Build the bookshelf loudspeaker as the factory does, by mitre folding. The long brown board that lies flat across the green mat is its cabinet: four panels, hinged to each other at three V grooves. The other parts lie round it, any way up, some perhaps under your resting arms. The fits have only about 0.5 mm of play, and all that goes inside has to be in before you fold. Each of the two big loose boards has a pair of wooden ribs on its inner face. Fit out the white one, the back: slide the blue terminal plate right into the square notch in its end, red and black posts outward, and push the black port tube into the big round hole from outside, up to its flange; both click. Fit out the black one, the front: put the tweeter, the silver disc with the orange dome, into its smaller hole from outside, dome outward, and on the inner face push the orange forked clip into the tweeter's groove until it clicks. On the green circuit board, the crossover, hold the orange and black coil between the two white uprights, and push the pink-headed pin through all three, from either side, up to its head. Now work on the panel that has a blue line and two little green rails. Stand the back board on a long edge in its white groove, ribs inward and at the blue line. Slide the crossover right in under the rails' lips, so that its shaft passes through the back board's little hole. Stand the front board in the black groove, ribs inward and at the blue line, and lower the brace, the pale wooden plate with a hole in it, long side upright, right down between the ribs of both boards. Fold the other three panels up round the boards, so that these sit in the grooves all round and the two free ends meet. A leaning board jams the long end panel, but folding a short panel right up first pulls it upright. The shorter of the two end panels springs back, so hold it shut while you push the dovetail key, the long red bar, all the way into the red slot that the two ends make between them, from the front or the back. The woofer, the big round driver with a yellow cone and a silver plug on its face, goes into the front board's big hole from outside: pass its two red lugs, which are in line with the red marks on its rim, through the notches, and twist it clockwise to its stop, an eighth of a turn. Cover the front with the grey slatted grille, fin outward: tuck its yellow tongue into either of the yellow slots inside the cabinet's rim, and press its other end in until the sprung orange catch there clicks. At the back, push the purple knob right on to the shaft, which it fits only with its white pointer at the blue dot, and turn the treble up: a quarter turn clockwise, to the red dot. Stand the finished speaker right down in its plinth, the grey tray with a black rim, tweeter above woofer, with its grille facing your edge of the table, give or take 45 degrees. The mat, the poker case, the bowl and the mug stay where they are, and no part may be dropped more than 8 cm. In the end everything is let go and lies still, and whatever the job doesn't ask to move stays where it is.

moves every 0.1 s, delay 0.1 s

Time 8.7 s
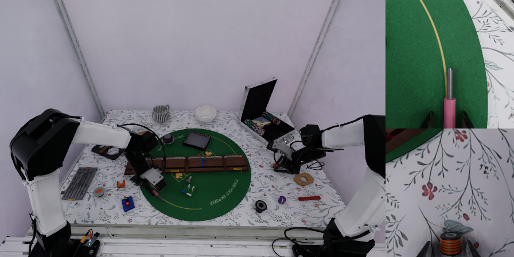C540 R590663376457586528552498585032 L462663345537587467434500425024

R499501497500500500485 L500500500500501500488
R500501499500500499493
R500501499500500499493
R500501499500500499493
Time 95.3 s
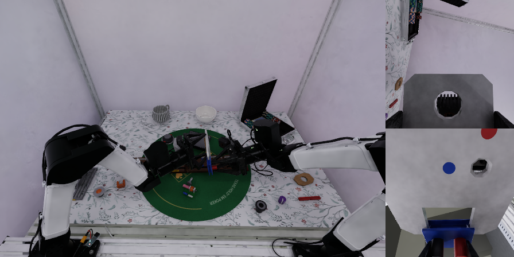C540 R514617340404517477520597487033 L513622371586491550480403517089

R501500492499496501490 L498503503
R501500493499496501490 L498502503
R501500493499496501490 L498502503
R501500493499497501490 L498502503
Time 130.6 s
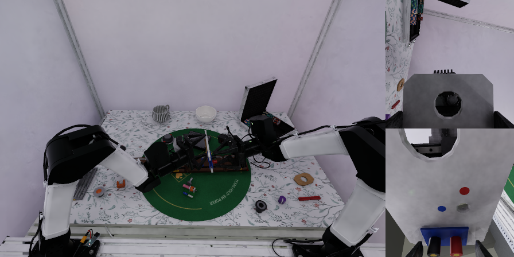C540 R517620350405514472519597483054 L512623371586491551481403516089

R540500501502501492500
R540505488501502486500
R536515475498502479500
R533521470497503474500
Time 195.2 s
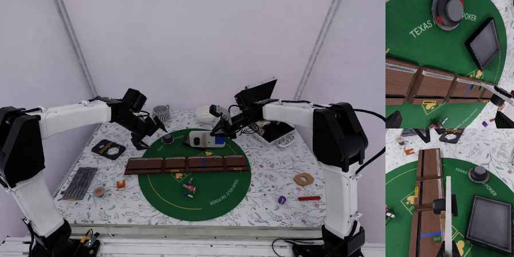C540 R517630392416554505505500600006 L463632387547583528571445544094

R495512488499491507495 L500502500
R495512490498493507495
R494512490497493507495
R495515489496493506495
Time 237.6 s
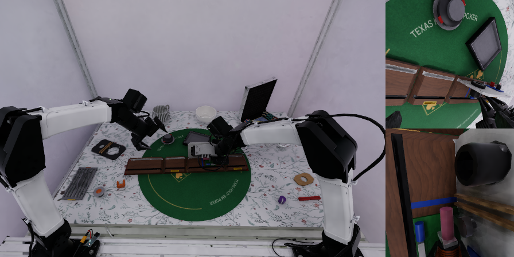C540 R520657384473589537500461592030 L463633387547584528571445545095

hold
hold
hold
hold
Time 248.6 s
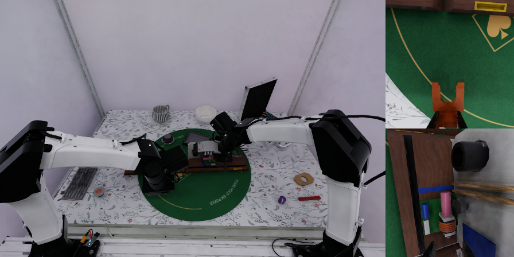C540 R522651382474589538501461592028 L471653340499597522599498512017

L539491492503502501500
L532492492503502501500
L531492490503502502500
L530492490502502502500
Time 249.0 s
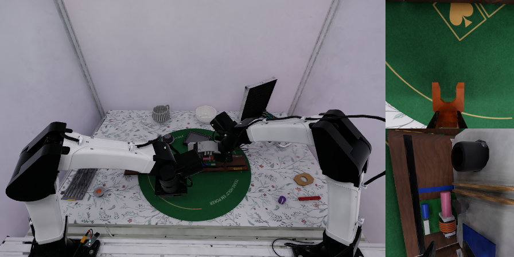C540 R522651382474589538501461592028 L482653338501597523600497507017

L535491491503502502500
L536495489503503502500
L530497488503503502500
L521498490503502503500
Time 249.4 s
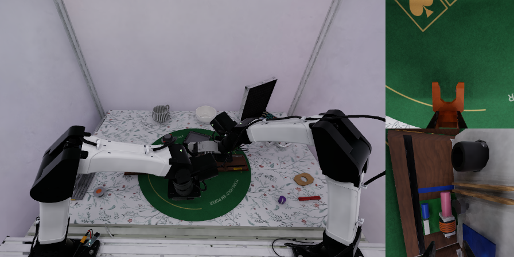C540 R522651382474589538501461592028 L493653335502597523600497502017

L513501494503500502500
L508503496503500502500
L505505498503499501500
L505502499503499501500
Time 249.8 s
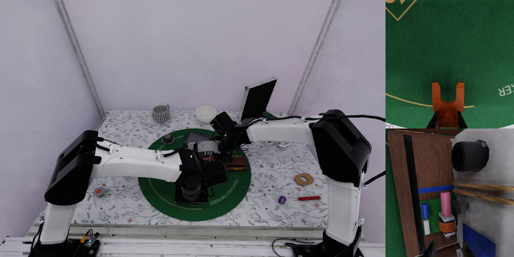C540 R522651382474589538501461592028 L498656333501598522600499499017

L505501500504499500500
L505502500504499499500
L505502501504499499500
L504505500504498499500
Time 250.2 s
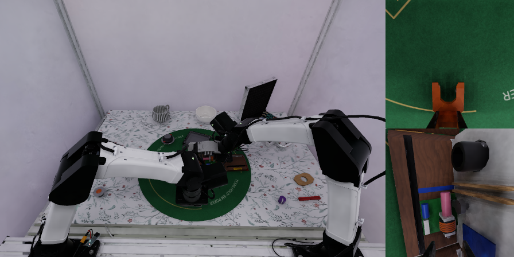C540 R522651382474589538501461592028 L498658333501597522600499499017

L501508500503498501500
L500507499503499501500
L500504499503499501500
L500501498503499501500
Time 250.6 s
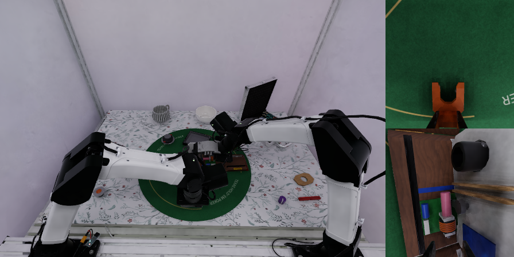C540 R522651382474589538501461592028 L499660333501597522600499500017

L500499499503499500500
L500499499503499501500
L500499499503499501500
L500498499503499501500
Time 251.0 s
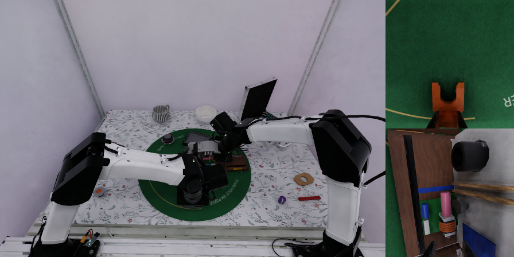C540 R522651382474589538501461592028 L499660334501597523600499500017

hold
hold
hold
hold
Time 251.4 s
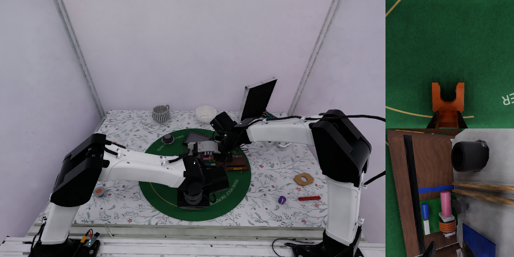C540 R522651382474589538501461592028 L499660333501597525600499500017

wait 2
L500501501
L501503501
L501505501
L500506501
L500506501
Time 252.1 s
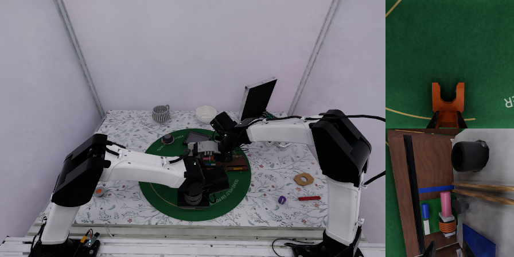C540 R522651382474589538501461592028 L499661333500597525600500500017

L500507501
L500506501
L500506501
L499505501
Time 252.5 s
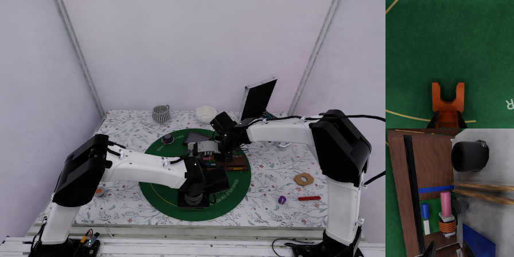C540 R522651382474589538501461592028 L499661333500597525600500500017

L499505501
L499505500
L499504501
L499504501
L500503501
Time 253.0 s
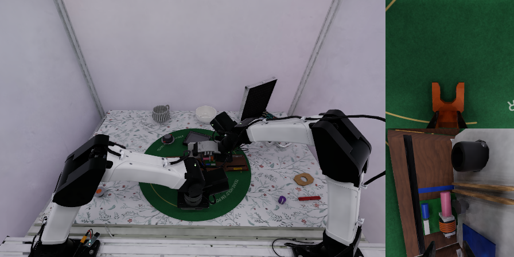C540 R522651382474589538501461592028 L499662333500597525600500500017

L500500500
hold
L500499500
L500498499
L499497499
L499497499
L500498499
L500499500
L500500500
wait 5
L500500500500500500518
L500500500500500500518
L500500500500500500514
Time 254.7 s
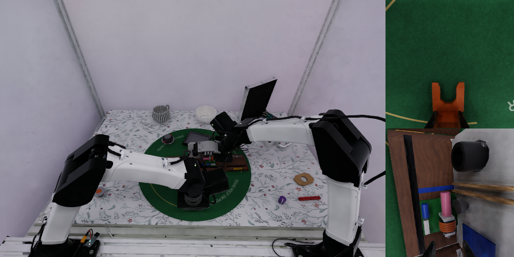C540 R522651382474589538501461592028 L498662333499597525600500500027

L501498500
L502498500
L501498500
L501498500
L501498500
L501498500
L501498500
L501498500
L501498500
L501498500
L501498500
L501498500
L501498500
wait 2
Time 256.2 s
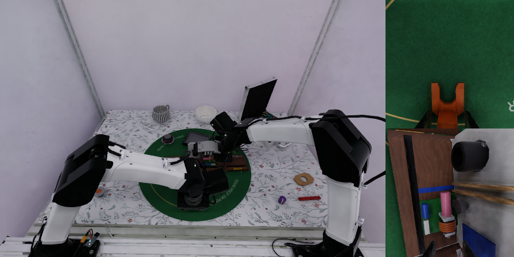C540 R522651382474589538501461592028 L499662333500597525600500500034

hold
hold
L500491497500500500540
L500482494500500500540
L497472493500500500540
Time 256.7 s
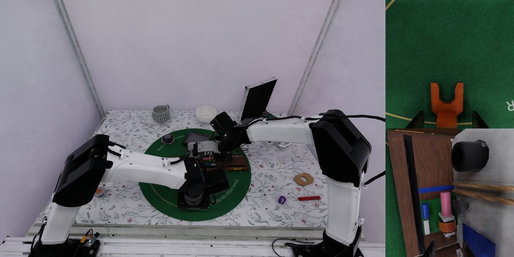C540 R522651382474589538501461592028 L499661333500597525600500500073

L494466494501499500522
L481467503502494500516
L471469514504490499505
L470476517505489499500
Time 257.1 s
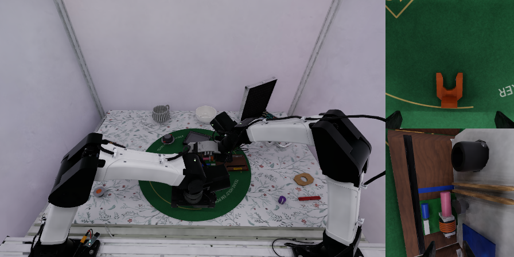C540 R522651382474589538501461592028 L498653332500597526600500501094

L461488524506487501500
L457498528506486503500
L453503530506485503500
L466501523506488501500
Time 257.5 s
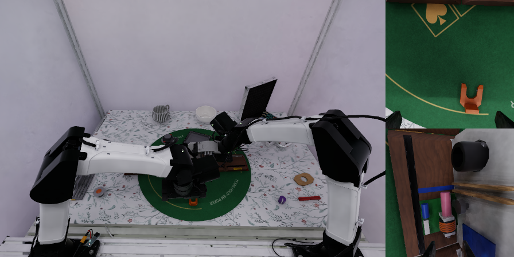C540 R522651382474589538501461592028 L488651338495596529599502511094

L469498525507488499500
L470497526508488498500
L462499530508486499500
L469499525507489499500
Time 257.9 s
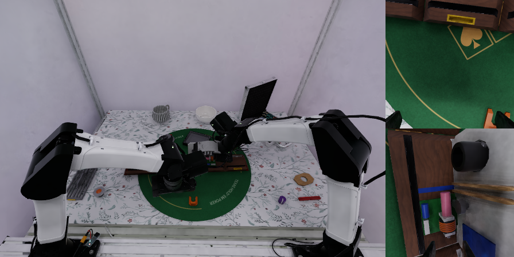C540 R522651382474589538501461592028 L477652345489594532597504523094

L470498526508489499500
L470499526508489499500
L462500529508486500500
L469499525507488499500
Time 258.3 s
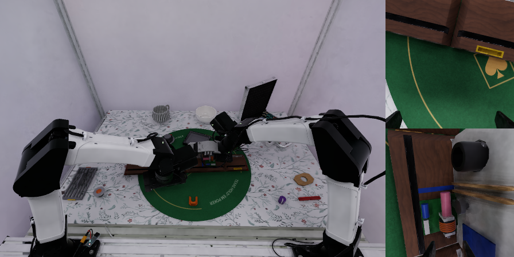C540 R522651382474589538501461592028 L470653351485593535595503531094

L468499525508489500500
L468499525508489500500
L461501528508487501500
L468499524507489501500
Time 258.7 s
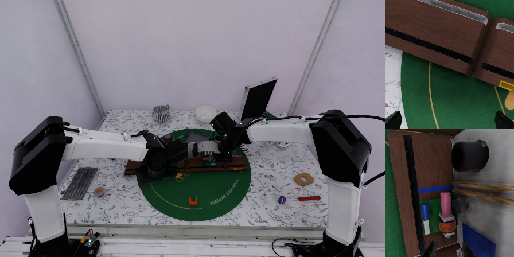C540 R522651382474589538501461592028 L459653359480591537590503543094

L468499524508489501500
L467499524508490502500
L460500527508488502500
L466499522507490502500
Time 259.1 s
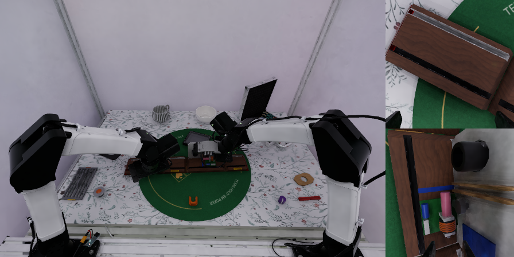C540 R522651382474589538501461592028 L452654365475589539586503551094

L466499523507490502500
L467499523508490503500
L460500527508488504500
L466500521507491504500
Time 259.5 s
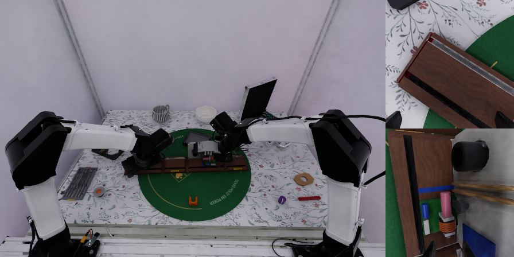C540 R522651382474589538501461592028 L441654373468586540579501562094

L465502521506491504500
L464504521505491505500
L458505526505489506500
L465505520504491506500
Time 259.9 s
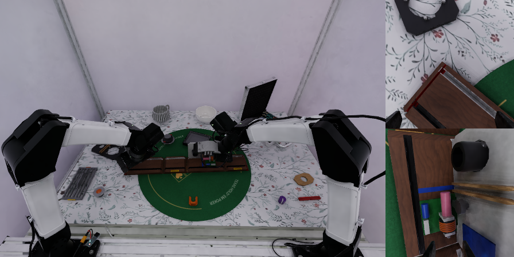C540 R522651382474589538501461592028 L433653378464584540573499569094

L466507521504491507500
L467506523504491507500
L461505529505489507500
L468503524504491505500
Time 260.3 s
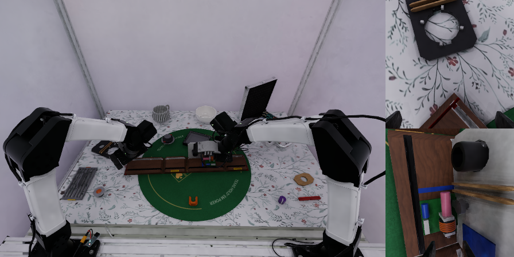C540 R522651382474589538501461592028 L423655384456581538565500576094

L468502525505491506500
L468502525505491506500
L463503529505490507500
L467503523504492506500
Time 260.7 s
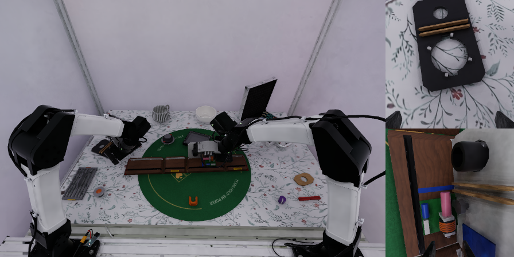C540 R522651382474589538501461592028 L413655392449578535556499583094

L470502520504492506500
L474501518503493506500
L476501519503493506500
L474503516503493505500
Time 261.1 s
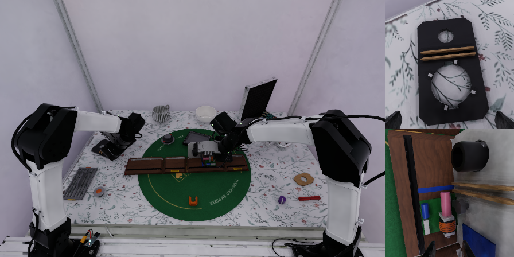C540 R522651382474589538501461592028 L406656397444576533549498587094

L478503510502495505500
L482503508502496505500
L485502509502496504500
L486502510502496504500
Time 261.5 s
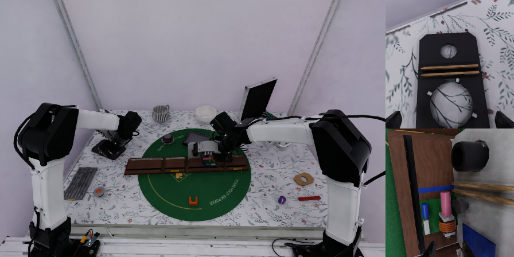C540 R522651382474589538501461592028 L402656399441574531546499589094

L484502510502496504500
L483502508501496504500
L484503507501496504500
L486503506501496504500
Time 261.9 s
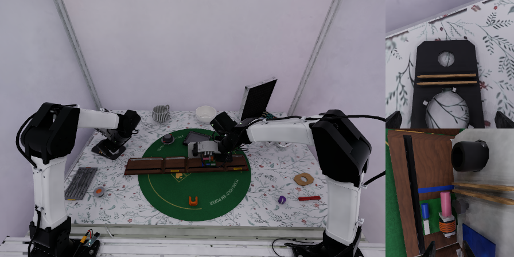C540 R522651382474589538501461592028 L400656401440574531543498590094

L489503504501497504500
L491503502500498504500
L491502501500498503500
L491502501500498503500
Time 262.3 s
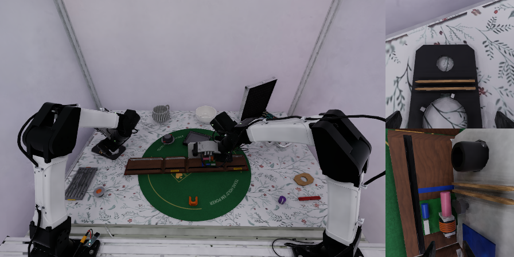C540 R522651382474589538501461592028 L399656403439573530542498591094

L492502500500498503500
L492503500500498503500
L495502500
L498500500
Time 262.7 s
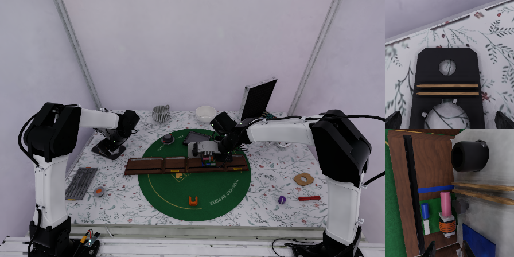C540 R522651382474589538501461592028 L397657403436572529541500591094

hold
hold
hold
hold
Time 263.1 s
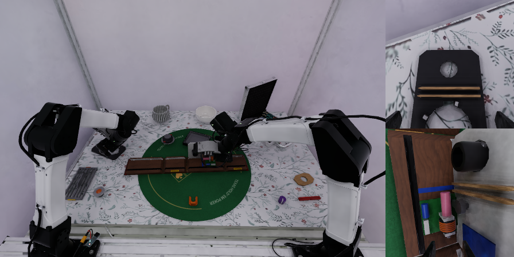C540 R522651382474589538501461592028 L397657403436571529541500591094

L498503502
L495506502
L493507503
L492510501
L494510499
L495512498497502501500
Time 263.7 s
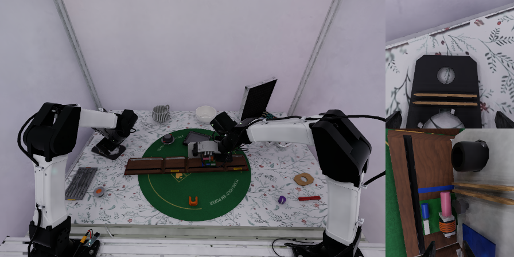C540 R522651382474589538501461592028 L395657405436570530539496592094

L495514497496502501500
L494515497496502501500
L494514495495502501500
L496511495496502501500
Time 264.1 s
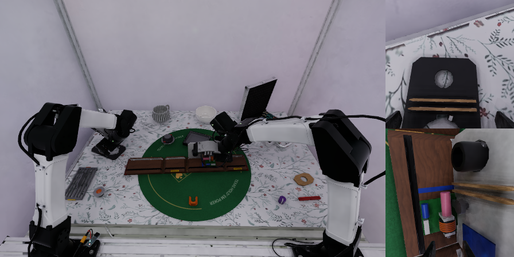C540 R522651382474589538501461592028 L393658405436570530539496592094

L498509494496502500500
L499509494496502500500
L499509494496502500500
L499508494496502500500
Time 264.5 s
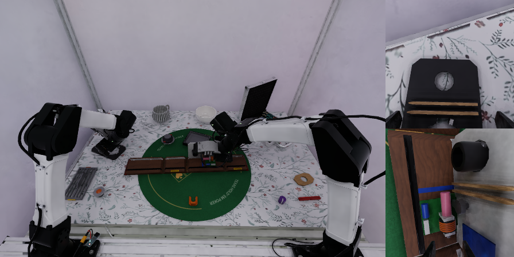C540 R522651382474589538501461592028 L393659406436570531539496592094

L500507495496502500500
L500505497
L501503499
L501503499
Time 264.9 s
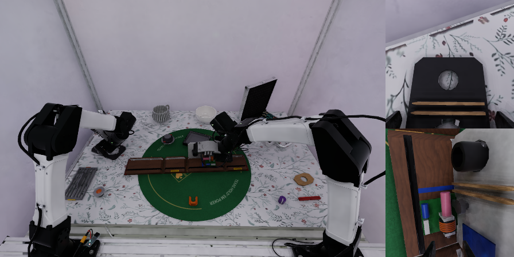C540 R522651382474589538501461592028 L393660404435570529541499591094

L501502499
L502502500
L502502500
hold
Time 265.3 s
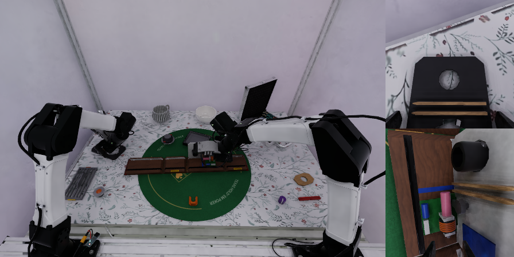C540 R522651382474589538501461592028 L393660404436571529541500591094

hold
hold
hold
hold
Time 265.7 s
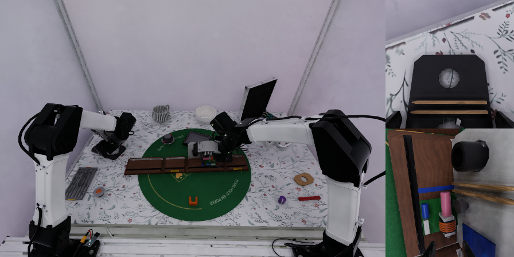C540 R522651382474589538501461592028 L393661404436571529541500591094

L498501501
L496503502
L496504502
L495505502
L495506502
L496505501
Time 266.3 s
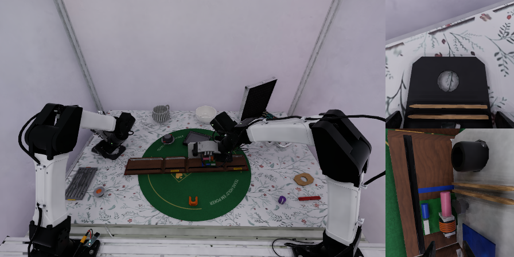C540 R522651382474589538501461592028 L392662405436571529540499591094

L497504501
L498502500
hold
hold
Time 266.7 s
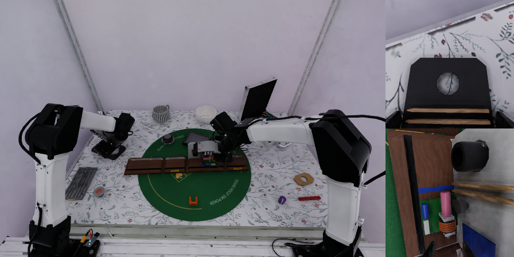C540 R522651382474589538501461592028 L391662405436571529540499591094

L499501499499500501483
L499501499500500501483
L499501499500500501489
L499501499500500501489
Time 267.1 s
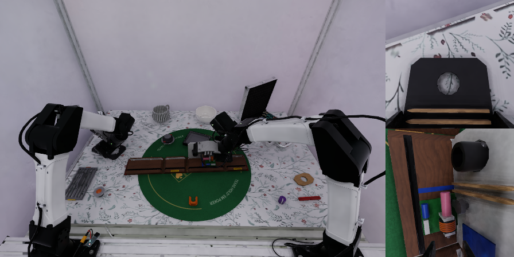C540 R522651382474589538501461592028 L391662405436571529541499591089

L499501499500500501489
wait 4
R492496497500494505495 L500490500
R484492494500488510495 L500480500
R476488490500483515500 L504468498499502498490
R470484488501480518500 L508457495497505497490
R468481487502479520500 L515454490495511492490
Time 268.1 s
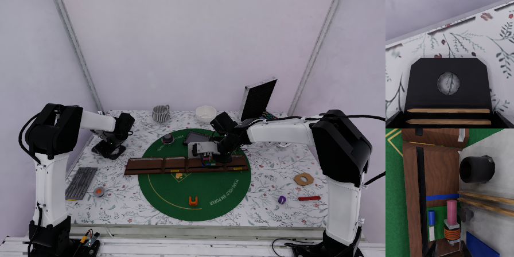C540 R518650379464587533494463593023 L391662404437573527542502591089

R466478488503478522500 L521453487494515489490
R466478488504477522500 L526459485494519486490
R466477488505477522500 L529471479491521485490
R466476488506476522500 L530482475489524485490
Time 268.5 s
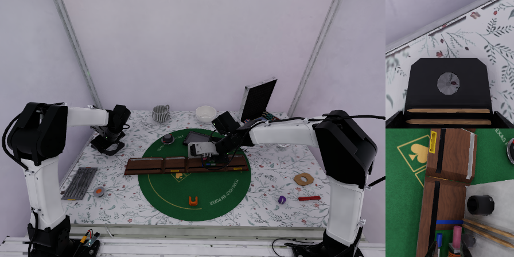C540 R511647376447581526485461591023 L395652401447579531552502585089

R466475487506476522500 L532485475489525485490
R466475485506476522500 L532484476492526485490
R466477483506475522500 L532481478494526485490
R467480482506475521500 L532480479496526484490
